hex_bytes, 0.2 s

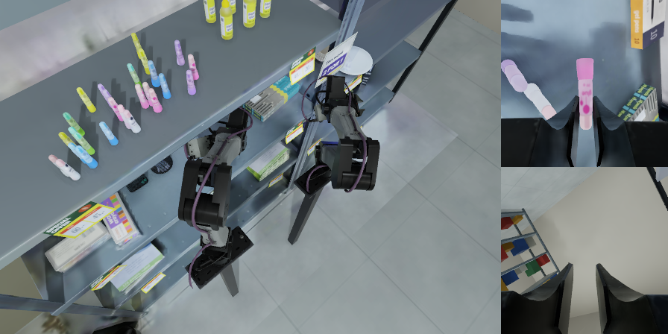R 393 845 720, 58 63 52, -20 -51 84, 24. L -111 872 579, -54 72 43, -21 -61 76, 14. Camera 967, 0 87 49, 100 0 0

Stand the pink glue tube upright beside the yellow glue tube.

800800800800800800B989137C481B88276C6CFFFF
